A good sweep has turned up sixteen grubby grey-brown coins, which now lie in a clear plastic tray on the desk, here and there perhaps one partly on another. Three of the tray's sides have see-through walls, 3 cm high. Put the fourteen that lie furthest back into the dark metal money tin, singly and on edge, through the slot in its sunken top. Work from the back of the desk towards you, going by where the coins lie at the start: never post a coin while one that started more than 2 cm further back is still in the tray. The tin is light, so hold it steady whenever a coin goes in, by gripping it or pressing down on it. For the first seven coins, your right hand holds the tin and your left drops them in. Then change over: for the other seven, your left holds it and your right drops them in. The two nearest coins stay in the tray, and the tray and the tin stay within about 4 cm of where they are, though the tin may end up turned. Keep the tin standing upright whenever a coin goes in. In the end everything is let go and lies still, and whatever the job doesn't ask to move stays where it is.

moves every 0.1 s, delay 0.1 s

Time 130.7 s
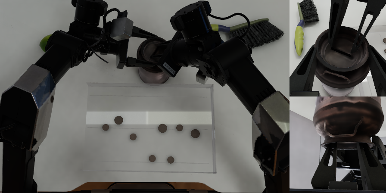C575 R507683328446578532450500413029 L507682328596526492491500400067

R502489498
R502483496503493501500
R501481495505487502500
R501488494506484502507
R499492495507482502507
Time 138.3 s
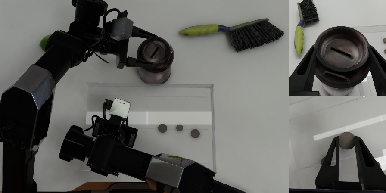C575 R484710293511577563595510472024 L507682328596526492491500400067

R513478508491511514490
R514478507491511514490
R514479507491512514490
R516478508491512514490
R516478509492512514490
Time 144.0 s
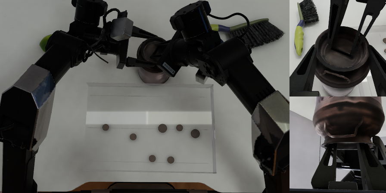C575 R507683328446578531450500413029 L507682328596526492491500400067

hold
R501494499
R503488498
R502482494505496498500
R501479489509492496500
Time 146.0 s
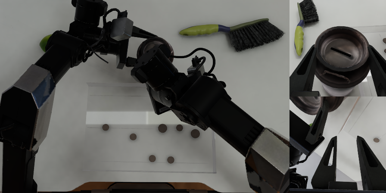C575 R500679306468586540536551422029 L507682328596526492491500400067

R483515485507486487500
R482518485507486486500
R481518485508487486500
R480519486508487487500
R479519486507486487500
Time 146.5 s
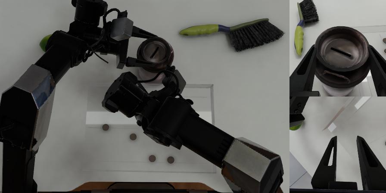C575 R492687299478585547564549440029 L507682328596526492491500400067

R481519487507486486500
R482519488508486486500
R483518489508486487500
R483517489508486488500
R484518490507485488500
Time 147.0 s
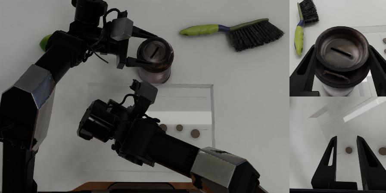C575 R484695294485582555585539465029 L507682328596526492491500400067

R485518490507485488500
R486517492507485489500
R486517492507485488500
R488516492507485489500
R488517492507484489500
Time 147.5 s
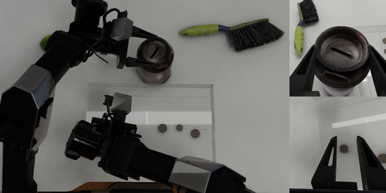C575 R477702290485577562597523494029 L507682328596526492491500400067

R490517492507485489500
R491516493507486490500
R495512495504491493500
R497510496503493495500
R497509497504493495500
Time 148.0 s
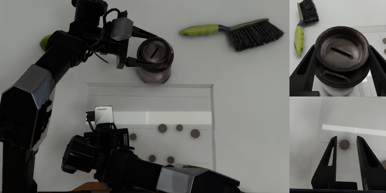C575 R473709288483573566598509516029 L507682328596526492491500400067

R498509497504493495500
R498508497503494496500
R499505498502496497500
R499505498501497498500
R499507499501498498500
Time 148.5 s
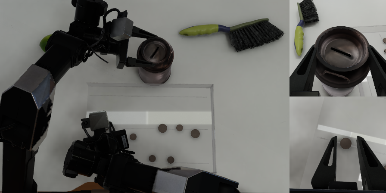C575 R472712287481571568597502525029 L507682328596526492491500400067

R500509499501498498500
R500506499
R500503499
hold
hold
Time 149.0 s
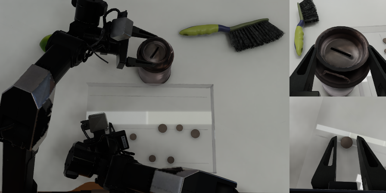C575 R472714286481571568597500526029 L507682328596526492491500400067

hold
R500503500
R500507499
R501509499
R501508499
R501507500
R501508500
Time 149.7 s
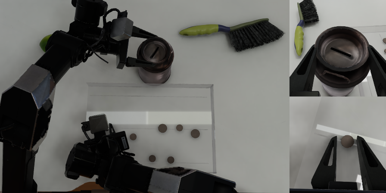C575 R472717286481571568597501526029 L507682328596526492491500400067

R501506500
R501504500
R501502500
R501502500
R501502500
R501502500
R501502500
R501502500
hold
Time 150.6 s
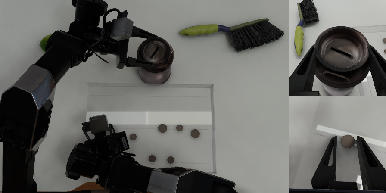C575 R472718286481570569597501526029 L507682328596526492491500400067

R501501500500500499480
R500501500500500499480
R500501500500499500489
R500501500500499500493
R500501499499500500493
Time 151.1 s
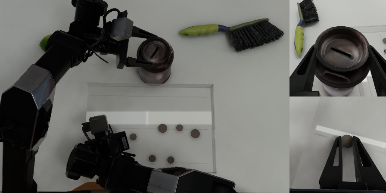C575 R472718286481570569596500527018 L507682328596526492491500400067

R500501499499500500493
R500495500
R500490500499501501490
R503480503496506506490
R505472506495511511490
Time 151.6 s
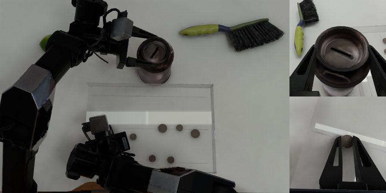C575 R473718285483573566597501524018 L507682328596526492491500400067

R507468510495513514490
R507468510494513516490
R508472509494514515490
R509474510494514514490
R509475510494514514490
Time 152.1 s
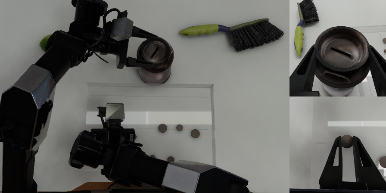C575 R477708288482578560597523500018 L507682328596526491491500400067

R510475510494514514490
R511474510494514514490
R511474511494515513490
R512473512494515513490
R512473512494514514490
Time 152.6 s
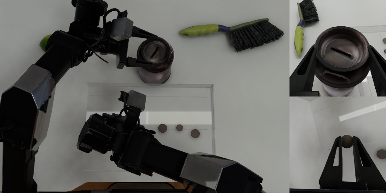C575 R482702291481582553589538474018 L507682328596526491491500400067

R513473512494514514490
R514472512494515513490
R515472513494515513490
R515472514494515513490
R516471514494515514490
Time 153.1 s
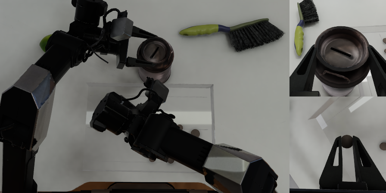C575 R490692296477586545569547445018 L507682328596526491491500400067

R516471514494514514490
R517472514495514514490
R517473515495515514490
R517475515494515513490
R516476515494515513490
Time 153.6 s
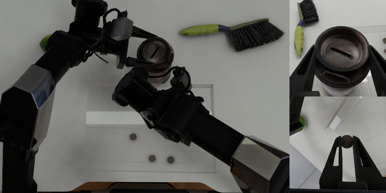C575 R497684301469587539542549424018 L507682328596526491491500400067

R514478516495515513490
R514479515495514513490
R513481516495514513490
R512483517495515513490
R511485517494515513490
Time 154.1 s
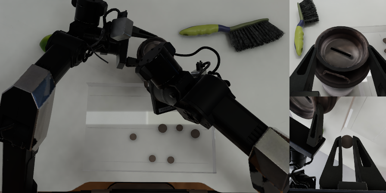C575 R502678308461585535512542410018 L507682328596526491491500400067

R510486517494515512490
R510487518494515512490
R509489518494514512490
R509492519494515511490
R508492520494515511490
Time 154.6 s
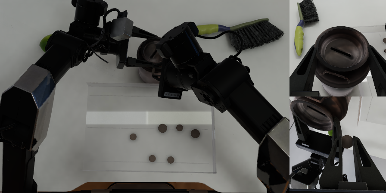C575 R506675314454583532482527405018 L507682328596526491491500400067

R507493520493514512490
R508493521493514512490
R508496523493515511490
R507498522494514510490
R504498516497509506490
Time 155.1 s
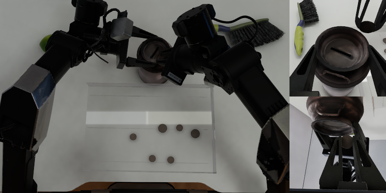C575 R509676323447579530456505410018 L507682328596526491491500400067

R501500511499505503490
R498501509500503502490
R498502508500503502490
R499501508501503502490
R499499506501502502490
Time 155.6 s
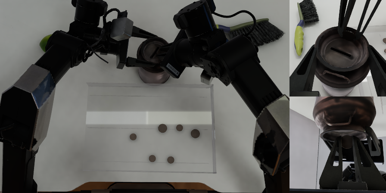C575 R508679327446579530451501413018 L507682328596526491491500400067

R499500505
R498501505
R498501504
R499499503
R500496502
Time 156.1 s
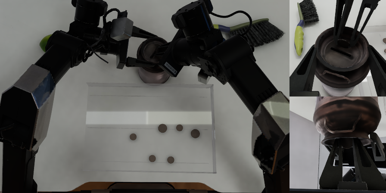C575 R508682328446579530451499413018 L507682328596526491491500400067

R500494502
R500494502
R500494502
R500494502
R500495501
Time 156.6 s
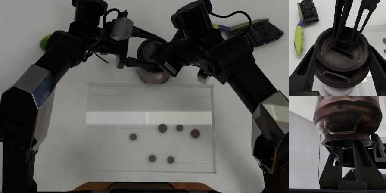C575 R507682328446578530451500413018 L507682328596526491491500400067

R500496501
R500497501
R500498501
R500498500
hold
hold
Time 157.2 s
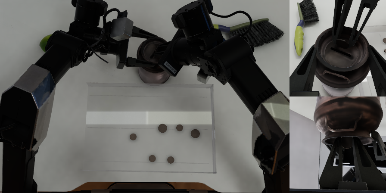C575 R507681328445578531450500413018 L507682328596526491491500400067

hold
hold
R500503501
R499506501
R499506500
R500506499
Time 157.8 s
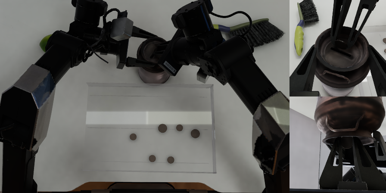C575 R507682328445578532450500413018 L507682328596526491491500400067

R500505499
R500506499
R500505499
R500503499
hold
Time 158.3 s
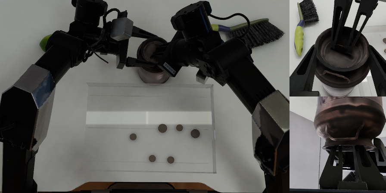C575 R507684329445578531450500413018 L507682328596526491491500400067

hold
hold
R500501500500500500514
R500501500500500500506
hold
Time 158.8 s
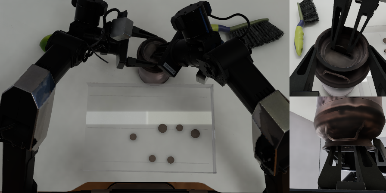C575 R507684328445577532451500413023 L507682328596526492491500400067

hold
hold
hold
hold
R501495499
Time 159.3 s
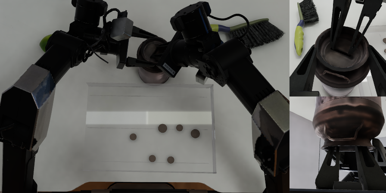C575 R507684328445577531451500413023 L507682328596526492491500400067

R503490498
R505482494503498497500
R506478490506497493500
R504481486508494489507
R501486483509491487507
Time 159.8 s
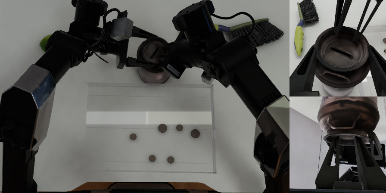C575 R510678325452581534454510412025 L507682328596526492491500400067

R501493482508491485500
R501496481507492484500
R501496481507491484500
R501497481507490484500
R501499482506490484500
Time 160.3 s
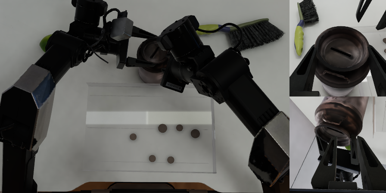C575 R512677318470587540471531410029 L507682328596526492491500400067

R501501481505491484500
R501504480504491483500
R500507480503490483500
R500511479502490483500
R500513479502491483500
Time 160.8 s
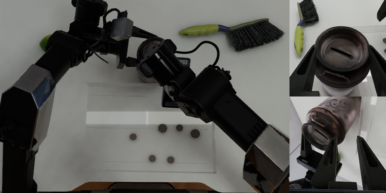C575 R514680309492589545498545411029 L507682328596526492491500400067

R501516477501490482500
R501518477500490482500
R502520479499490482500
R503521480499490482500
R504522481498490482500
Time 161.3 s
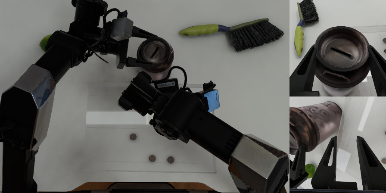C575 R517688300513587548524544413029 L507682328596526492491500400067

R504523482497489481500
R505523484497489482500
R505522485496489482500
R505521487496488483500
R505521488497487483500
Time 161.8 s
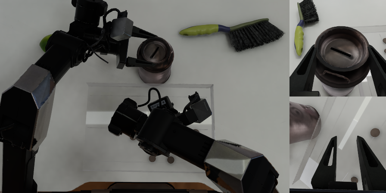C575 R520698293530582548551529419029 L507682328596526492491500400067

R505520489497487485500
R504520489497486485500
R505519491498486485500
R505519491498486486500
R504513493498491491500
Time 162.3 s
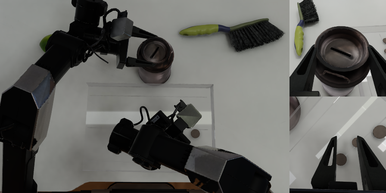C575 R523707289539575554574510433029 L507682328596526492491500400067

R503511494499493494500
R502510496499494495500
R502510496499494495500
R502508497500495496500
R501506497499496497500
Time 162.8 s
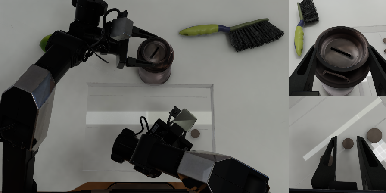C575 R524712287540572557580503440029 L507682328596526492491500400067

R500506497499497497500
R500507498500497498500
R500508498500497498500
R500505498
R499502499
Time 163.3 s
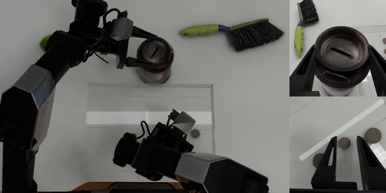C575 R525714286540571558582500443029 L507682328596526492491500400067

hold
hold
hold
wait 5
R499503501
R498506501
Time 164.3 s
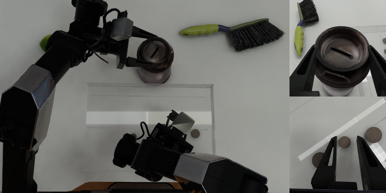C575 R525715286540571559583500444029 L507682328596526492491500400067

R499508500
R500506500
R500506500
R500507500
R501505500
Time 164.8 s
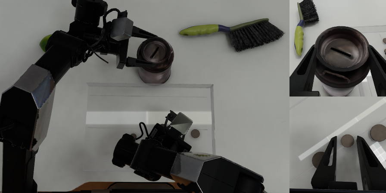C575 R524718287540571559583500444029 L507682328596526492491500400067

R501502500
hold
hold
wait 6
R500501499499500500480
R500501499499500500480
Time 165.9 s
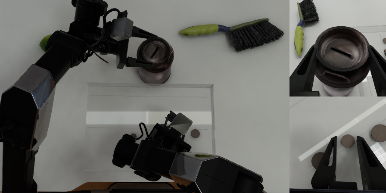C575 R524718287540570559583500444022 L507682328596526492491500400067

R500501500500500501488
R500501500500501500493
R500501500500501500493
R500501500499500500493
R500495500499501501490
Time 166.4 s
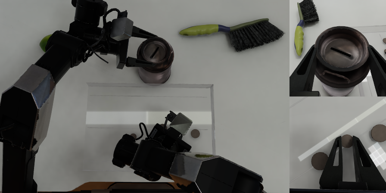C575 R524718287540570559583500444017 L507682328596526492491500400067

R499490501499502502490
R498480504499505507490
R497471508500508512490
R497468512501511516490
R497469513501512518490
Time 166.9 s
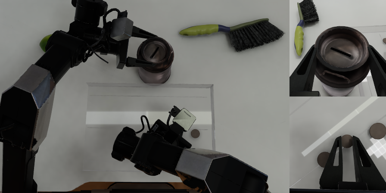C575 R523714287537577552578504437017 L507682328596526492491500400067

R497473513500511517490
R497473514500511517490
R498473515500512517490
R498473515501513517490
R499472516501513517490
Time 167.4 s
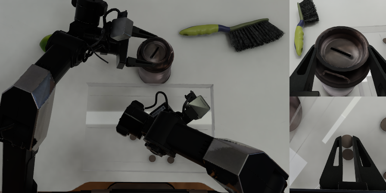C575 R521704292523588541560521423017 L507682328596526492491500400067

R498472516500512517490
R499471517501512516490
R499472518501512516490
R499472518500512517490
R499471519500512517490
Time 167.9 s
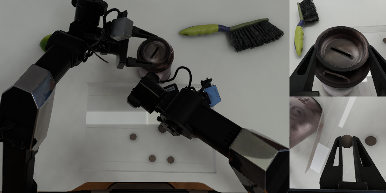C575 R518694300502594533533531411017 L507682328596526492491500400067

R499471519500511517490
R499472518500511517490
R500474518500512516490
R500475518500512516490
R500478518500511516490
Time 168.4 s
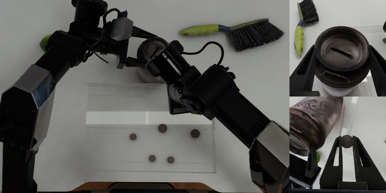C575 R515684307481593530508532406017 L507682328596526492491500400067

R500480518499512515490
R500481519499513515490
R500483518499513515490
R500486518498513515490
R500487518497513514490
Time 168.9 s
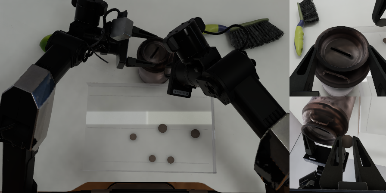C575 R513677315460587530478523405017 L507682328596526492491500400067

R500490518496513514490
R500492519496513514490
R499496520495513513490
R499500519495512511490
R500501513497508506490
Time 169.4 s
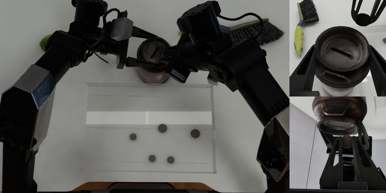C575 R510675324446578531455504411017 L507682328596526492491500400067

R500503508499505502490
R498503505500503501490
R497504505500502500490
R498504504499502500490
R499502503
